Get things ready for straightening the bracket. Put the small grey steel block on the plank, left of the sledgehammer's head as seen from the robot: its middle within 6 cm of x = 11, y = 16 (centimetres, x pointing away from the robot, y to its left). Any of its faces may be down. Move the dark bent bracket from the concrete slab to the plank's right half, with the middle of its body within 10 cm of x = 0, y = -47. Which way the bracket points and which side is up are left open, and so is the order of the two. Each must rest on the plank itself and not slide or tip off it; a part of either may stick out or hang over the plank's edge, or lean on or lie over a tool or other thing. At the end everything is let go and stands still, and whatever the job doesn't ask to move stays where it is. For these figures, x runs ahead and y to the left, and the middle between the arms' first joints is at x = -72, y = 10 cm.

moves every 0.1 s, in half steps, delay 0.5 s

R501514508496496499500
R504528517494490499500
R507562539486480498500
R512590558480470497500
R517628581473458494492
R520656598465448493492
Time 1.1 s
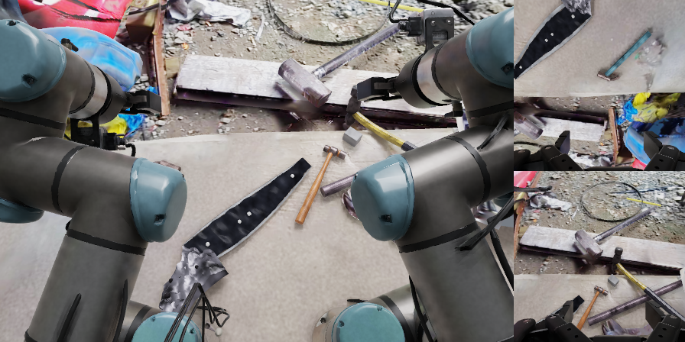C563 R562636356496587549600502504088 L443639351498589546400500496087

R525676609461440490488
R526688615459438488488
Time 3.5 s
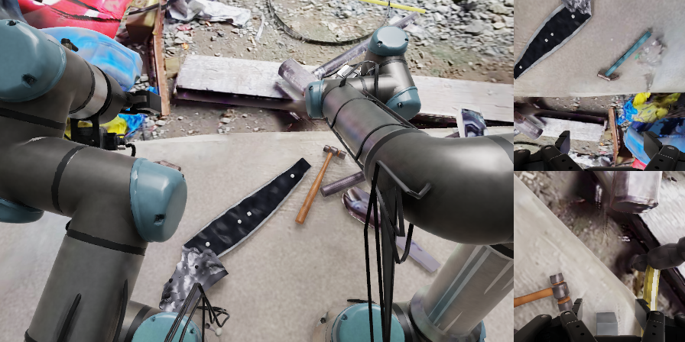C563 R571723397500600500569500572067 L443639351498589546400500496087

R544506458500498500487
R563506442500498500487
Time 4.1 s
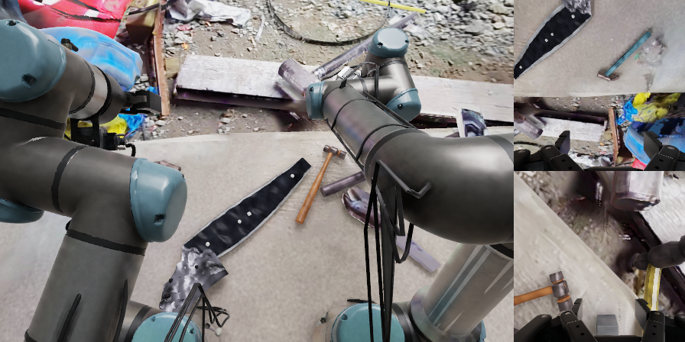C563 R573724395500600500569500572064 L443639351498589546400500496087

R516550484
R509544491
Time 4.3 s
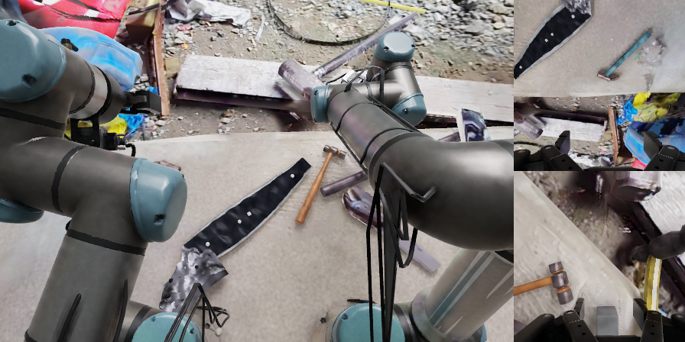C563 R576724392500600499569500573058 L443639351498589546400500496087

R505532497
R502520498
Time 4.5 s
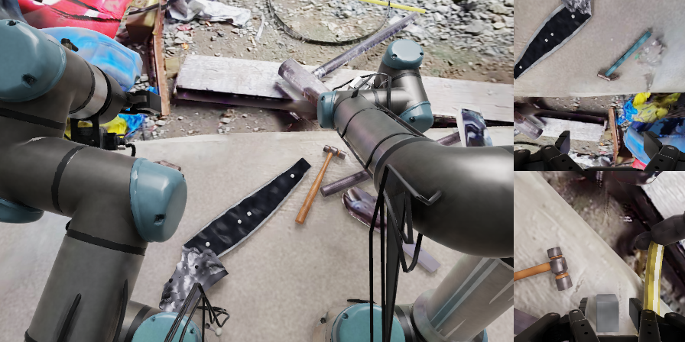C563 R579727388500600499569500573052 L443639351498589546400500496087

R502510500
R502504500
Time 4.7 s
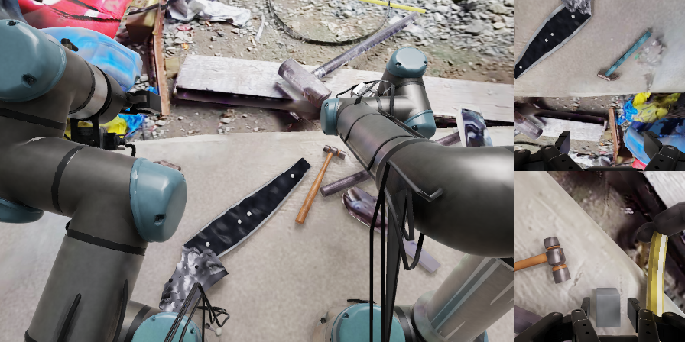C563 R581730387500600500569500573050 L443639351498589546400500496087

hold
hold
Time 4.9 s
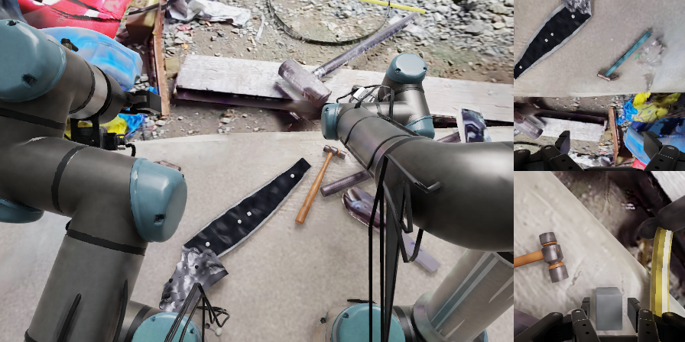C563 R581733387500600500569500573050 L443639351498589546400500496087

hold
R500500500500500500460
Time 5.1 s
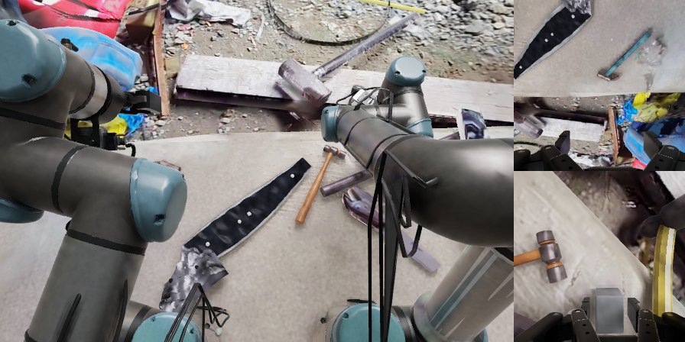C563 R581734387500600500569500573050 L443639351498589546400500496087

R500500500500500500460
R500500500500500500460
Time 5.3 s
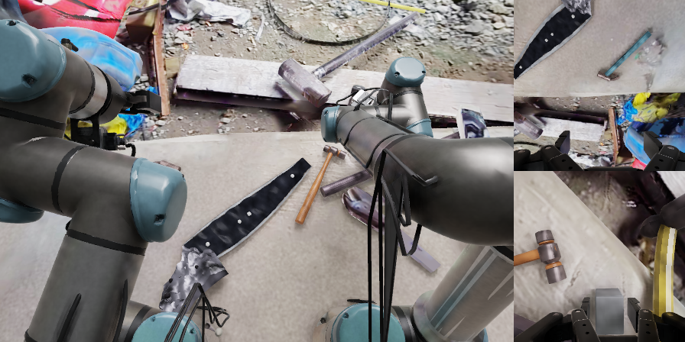C563 R581734387500600500569500573050 L443639351498589546400500496087

hold
R500484500500500500460
R500468500500500500467
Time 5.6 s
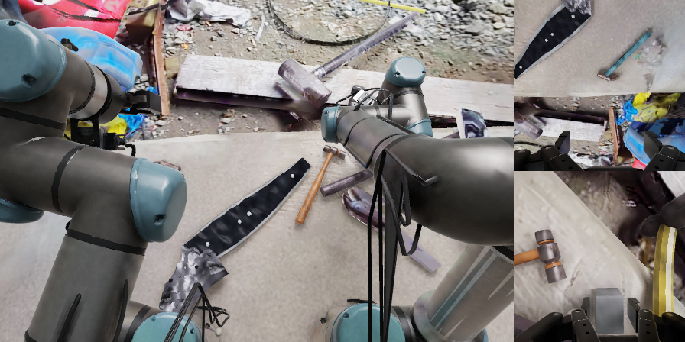C563 R582734387500600500569500573050 L443639351498589546400500496087

R493432503500500500467
R489398508500500500467
